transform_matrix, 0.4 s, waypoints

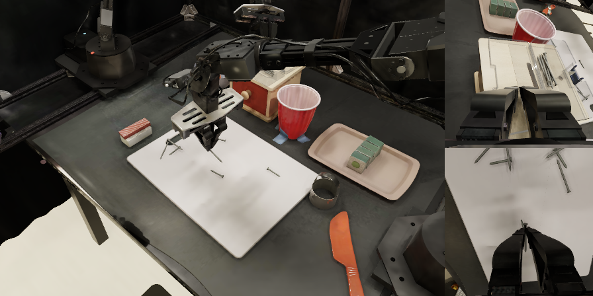R -85 5 75, 1 9 -100, 99 -15 -1, 2. L 242 98 124, -42 -70 -58, -90 25 35, 0. Camera -473 -381 619, 52 47 -71, 67 -75 0
right matrix: 0.149 0.989 0.008 -0.085 0.984 -0.149 0.094 0.005 0.094 -0.006 -0.996 0.075; gripper: 0.002
left matrix: 0.099 -0.901 -0.423 0.242 -0.672 0.253 -0.696 0.098 0.734 0.353 -0.580 0.124; gripper: 0.000

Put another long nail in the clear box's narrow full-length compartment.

right matrix: 0.120 0.993 0.007 0.043 0.985 -0.120 0.128 0.038 0.128 -0.009 -0.992 0.153; gripper: 0.000
left matrix: 0.096 -0.896 -0.434 0.239 -0.685 0.257 -0.682 0.099 0.722 0.363 -0.589 0.117
